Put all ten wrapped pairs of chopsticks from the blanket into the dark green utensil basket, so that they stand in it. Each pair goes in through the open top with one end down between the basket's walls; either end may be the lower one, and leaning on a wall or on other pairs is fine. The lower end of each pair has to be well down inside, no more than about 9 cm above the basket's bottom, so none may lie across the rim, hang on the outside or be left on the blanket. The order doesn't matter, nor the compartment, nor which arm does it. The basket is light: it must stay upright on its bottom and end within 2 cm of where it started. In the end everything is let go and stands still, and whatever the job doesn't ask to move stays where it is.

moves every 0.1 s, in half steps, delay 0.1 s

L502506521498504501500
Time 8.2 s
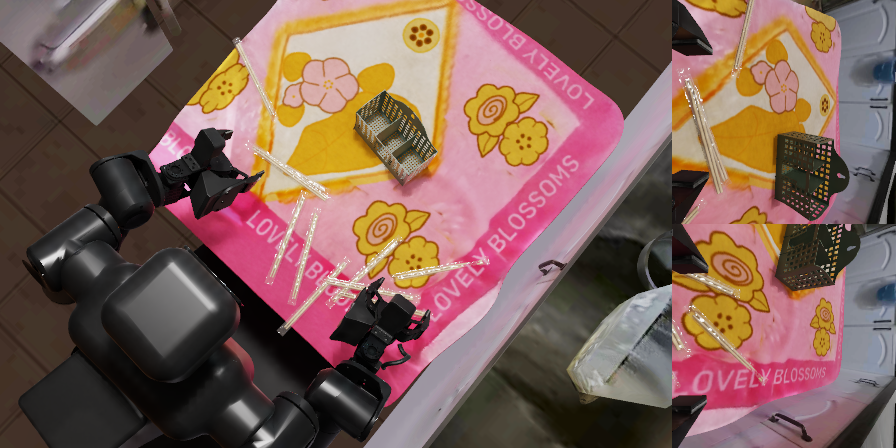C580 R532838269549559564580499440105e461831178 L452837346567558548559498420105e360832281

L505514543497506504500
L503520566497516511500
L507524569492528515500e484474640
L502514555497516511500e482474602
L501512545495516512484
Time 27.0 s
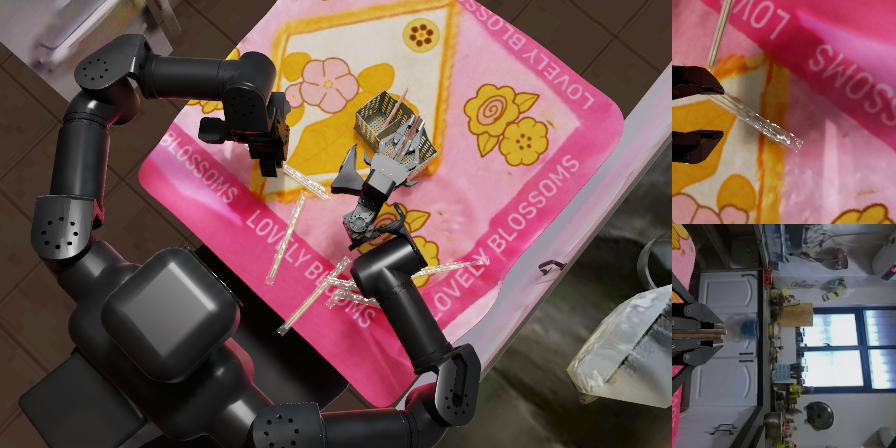C580 R534784343553492584585503447009e536789216 L464848345511599497514502599037e393776356

R533486523515504494492 L498510492495542478500e427476507
R532490522512504496492 L497510490494538480500e433462506
R527490517509504495492 L489512492498532488500
R520490517507502496492 L492512493498522492500
R518490513506502499492 L494508494497516495500
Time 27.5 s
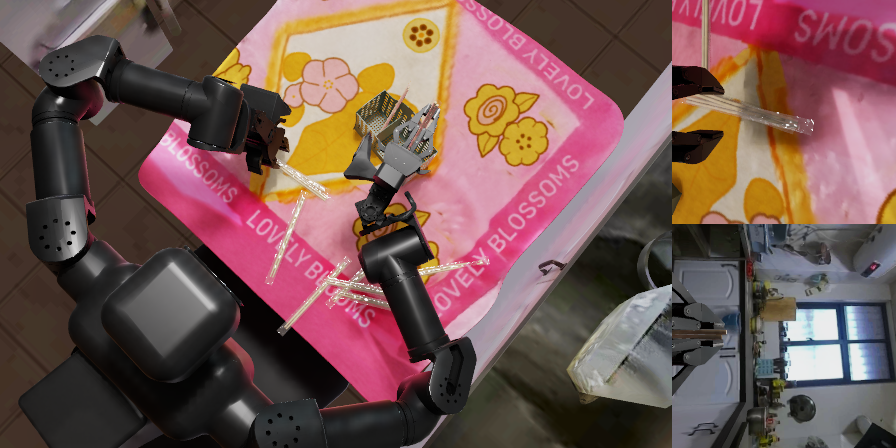C580 R541782348555482582583504445010e534792220 L464850345524596489541500591037e379772357

R511490508 L497504495498508496500
R506490506 L498506496498508496500
R506492506 L499510498497512495500
R508490507 L495514498495512496500
R508490507504500498492 L494514497495512496500
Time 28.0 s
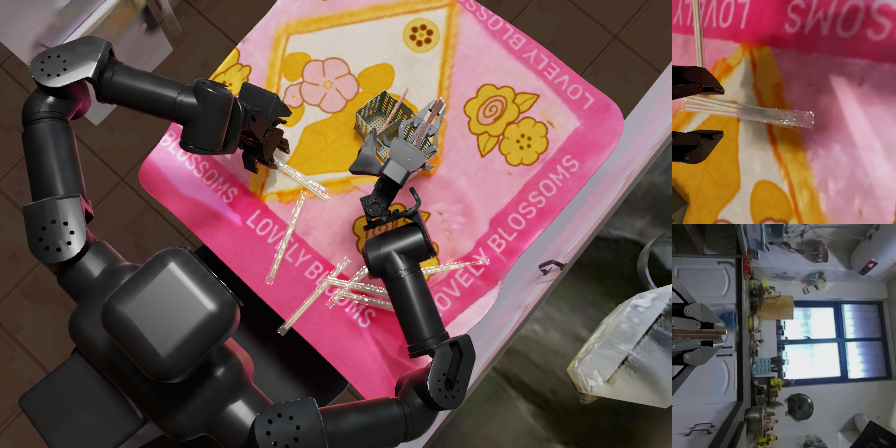C580 R544782350555480581583504444010e533793221 L464852345527595484550500586037e375772356

R506488508 L496514497497512495500
R505490504 L497510499499508498500
R502490504 L497504499
R501488502
R501488502
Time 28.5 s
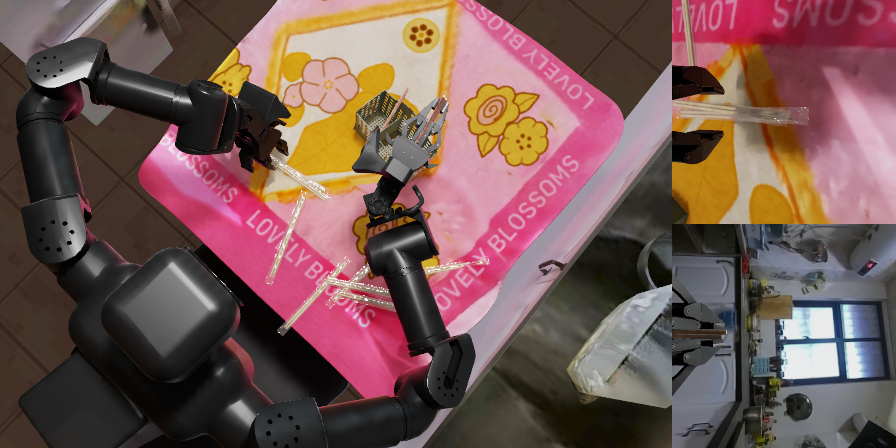C580 R545782351555479581583504444010e533793222 L463854345528594481556500583037e372772356

R499488503
R501488502
R500492500
R500496500
hold
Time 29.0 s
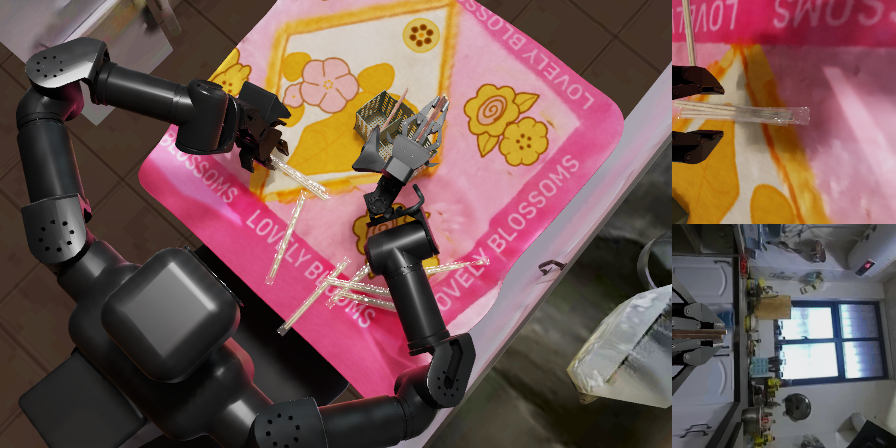C580 R545781351555479581583504444010e533793222 L463854345528594481556500583037e372772356

hold
R496524497 L500512500
R494548497 L501524502
R491578496 L497532499
R490586494 L497530499
R490588494 L499528498
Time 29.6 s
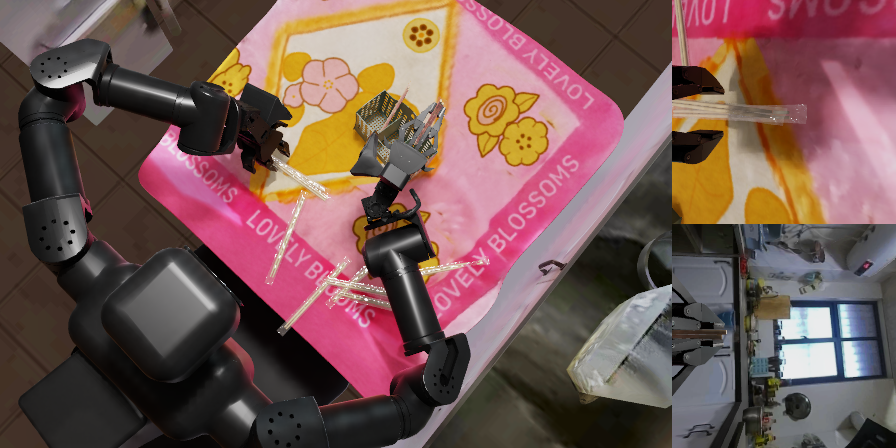C580 R544789350555477580583505444010e531797222 L463858345528594481556500583037e373773356

R492588493e470548495 L499524498500502500500
R490588494e466550495 L497522499
R494580492 L497518499
R494564494 L497514499
R495552496 L497512499
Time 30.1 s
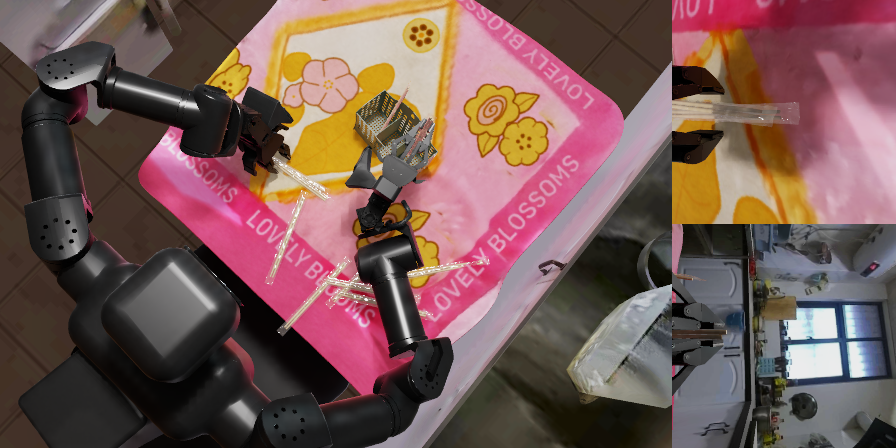C580 R542805349555478581583505445009e525806222 L463863345528594481557500582037e374775356

R496532497498500501520 L498508501500500500463
R496518497498500501520 L499504498500500500463
R497506499500500500516 L499502498500500500475
R497504499500500500505 L499502498498500501491
R499506498 L499502498498500501491
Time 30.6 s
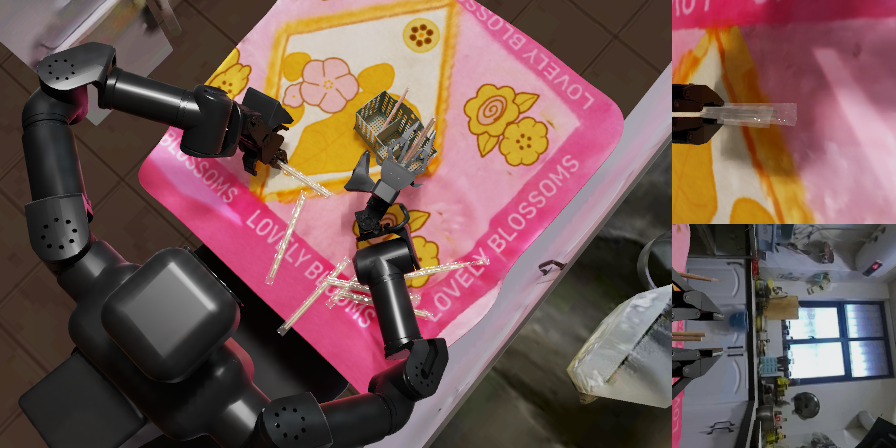C580 R541811348555478580583505444027e523808222 L463864345528594481557500582011e374775355

R499506498 L499502498500500500491
hold
R497500495 L498482496501492502491
R497498490 L497464495501486506491
R498498483495502503500 L506452494504480507491
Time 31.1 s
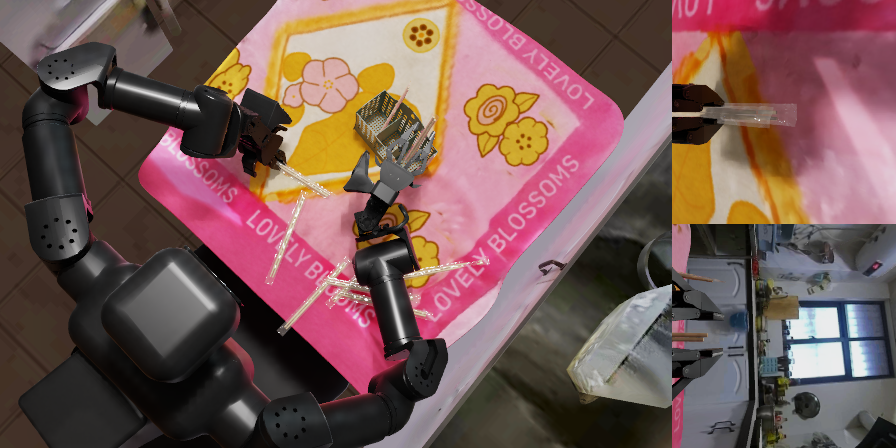C580 R541811348555478580583505444027e523808221 L462863344527595482554501584011e374775356

R499500478493504504500 L514452497505478504491
R500496479495502503500 L512458496505482504491
R500496487 L506472499504486503491
R502498490496502502500 L507478496502488504491
R502498490495502503500 L505480497502488504491
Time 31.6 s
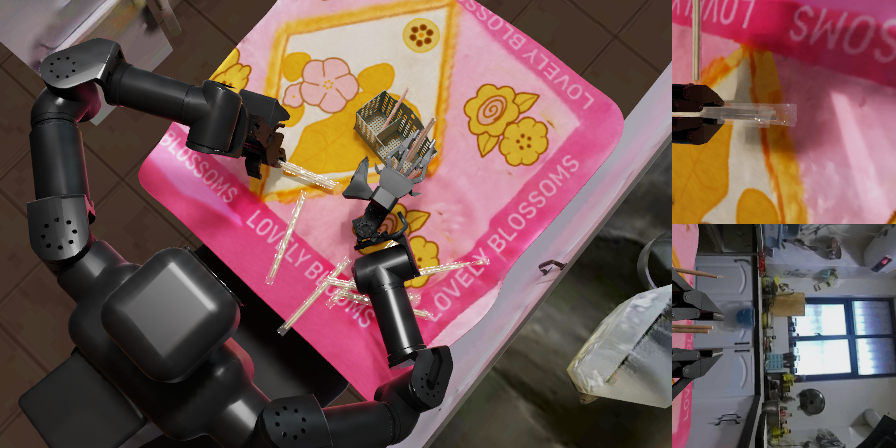C580 R541812344557483580582504442027e525807217 L463854343524596489539501592011e379774356

R502498492 L509480500501488502491
R505496493498502501500e500502491 L505484502501488502491
R503498494496504502500 L505484502502490504491e516482505
R502498492 L506484499502490504491e518474504
R502498492498502501500 L505484504502490504491
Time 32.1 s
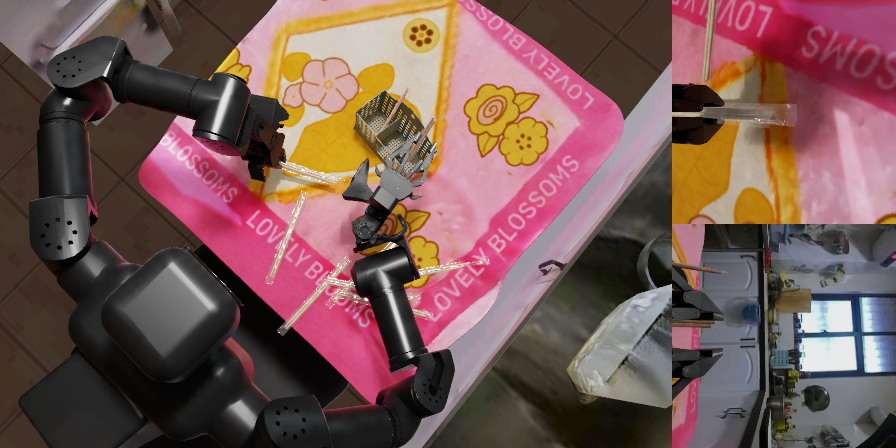C580 R541811342559486579580503441027e526807215 L464850342522597492530501596011e383774357

R503500494 L502492504
L503496505
L505496504
L504496503
L504496503
L504496503
L501496502
hold
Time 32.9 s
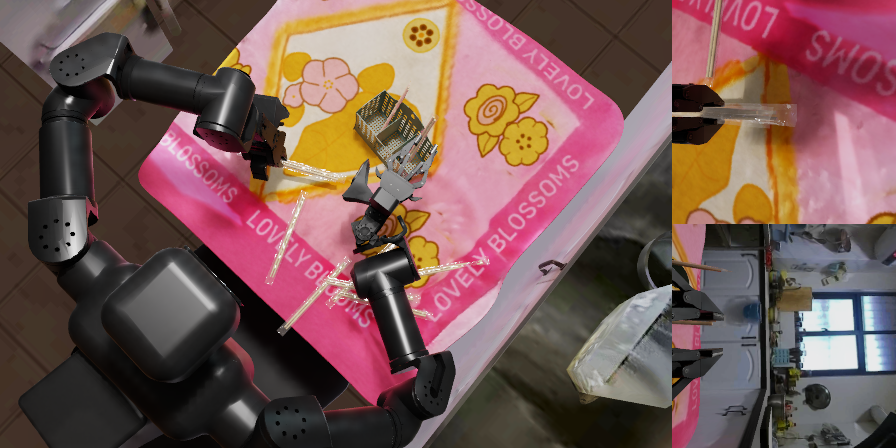C580 R542811341560487579580503440027e526806214 L464849342521598493526501596011e385772357

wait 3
R504502491496502505500 L504482498501486506491
R509504479490504507500 L509466495501470511491
R512500476489506506500 L518458495501462511491
R512498476491506505500 L513462500501462515491e542444503
R512498476492506506500 L513470500499462516491e541434501
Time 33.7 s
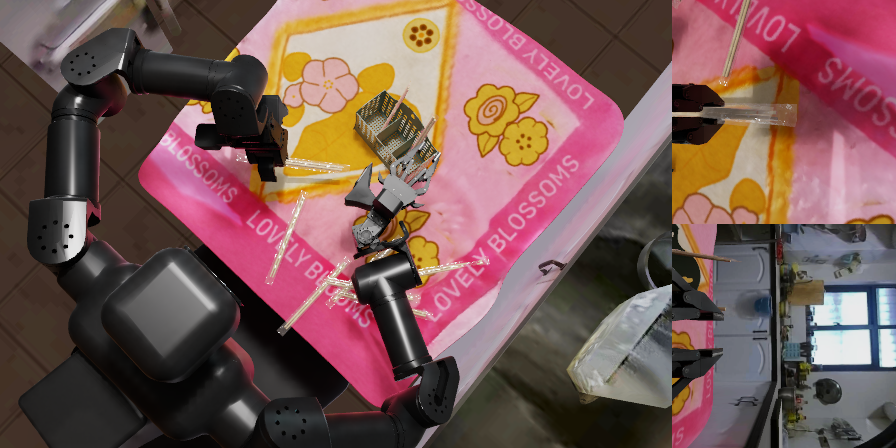C580 R544813337563495577578503437027e528804211 L466842340515599497506502600011e391769357

R514500475490506507500 L512470505502462517491
R514500475490506507500 L509474504500462518491
R515500474492506506500 L513472502499462516491
R515502474492506506500 L514474504497462515491
R517502473490506507500 L515474503497462515491
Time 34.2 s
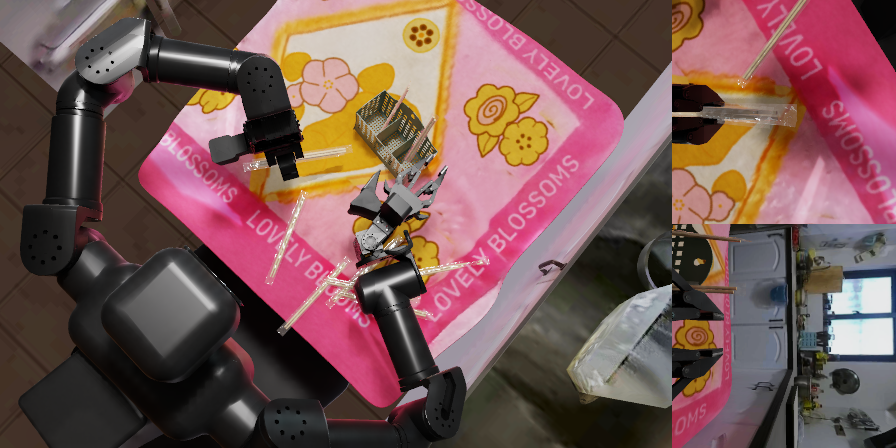C580 R547815330568507573573502432027e531801206 L470833339501600498472502596011e400757356

R517502473490506507500 L516476505497462515491
R517502473492506506500e502496478 L518476504497464515491
R517504473492506506500e500498479 L519476506496462514491
R518508470491508509500 L518476504494462514491
R518510470491508509500 L517478507494462514491
